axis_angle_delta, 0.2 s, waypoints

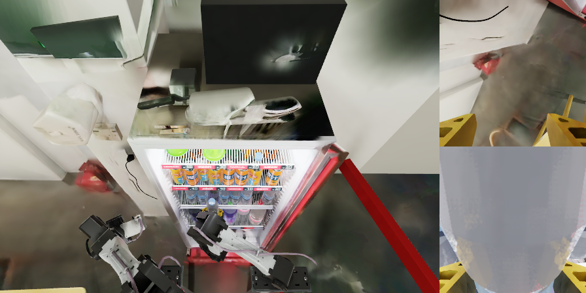R 308 28 313, 98 -10 -17, -10 -99 0, 54. L 163 366 513, 50 14 -85, -75 -42 -51, 54. Camera -99 -22 1448, 57 1 -82, 1 -100 -1

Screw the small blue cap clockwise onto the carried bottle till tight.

right position: 0.6 0.1 -0.1; rotation: -0.40 0.71 0.59 0.4; gripper: 1.3
left position: 0.0 0.0 0.0; gripper: 5.4
